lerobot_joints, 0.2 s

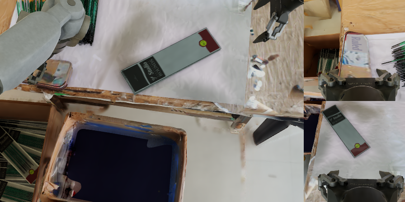R joints 18 49 -73 49 35 -9 -68, 620 -300 127, 8 40 -91, 98 -21 0, 101. L joints 171 66 -101 -51 -165 -24 -77, 607 312 17, 4 48 -88, 97 -24 -9, 96. Camera 111 24 999, 35 -4 -94, -10 -99 0
{"right_j1.pos": 17.9, "right_j2.pos": 49.1, "right_j3.pos": -73.4, "right_j4.pos": 49.4, "right_j5.pos": 35.3, "right_j6.pos": -9.4, "right_j7.pos": -68.4, "right_grip.pos": 99, "left_j1.pos": 171.5, "left_j2.pos": 66.3, "left_j3.pos": -100.6, "left_j4.pos": -51.4, "left_j5.pos": -165.2, "left_j6.pos": -24.3, "left_j7.pos": -76.5, "left_grip.pos": 94}

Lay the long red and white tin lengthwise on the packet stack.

{"right_j1.pos": 17.9, "right_j2.pos": 49.1, "right_j3.pos": -73.4, "right_j4.pos": 49.4, "right_j5.pos": 35.3, "right_j6.pos": -9.4, "right_j7.pos": -68.4, "right_grip.pos": 100, "left_j1.pos": 171.5, "left_j2.pos": 66.5, "left_j3.pos": -100.3, "left_j4.pos": -51.2, "left_j5.pos": -165.4, "left_j6.pos": -24.3, "left_j7.pos": -76.3, "left_grip.pos": 70}
